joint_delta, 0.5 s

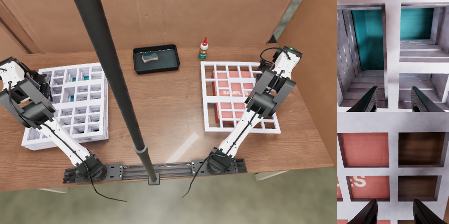R joints -40 126 111 -73 -5 -35, 346 -522 101, 7 0 -100, -9 -100 0, 38. L joints 38 125 110 -72 1 34, 343 519 105, 6 0 -100, 7 -100 0, 35. Camera -162 -45 873, 47 -2 -88, -5 -100 -1

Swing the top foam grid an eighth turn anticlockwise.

R506495494500502506501 L500500500500500500465
